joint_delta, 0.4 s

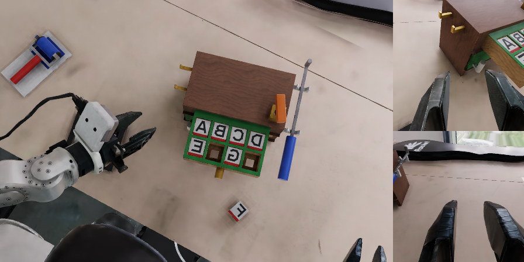R joints 47 -65 -18 -30 62 -19 1, 235 -267 140, 96 17 -20, 17 -99 0, 28. L joints 18 73 -7 -54 -72 7 29, 234 124 117, 84 -37 -40, -30 -93 23, 33. Camera 146 -27 832, 17 10 -98, 50 -87 0

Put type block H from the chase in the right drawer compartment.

R500500500500500500500501 L674449509488629426602499
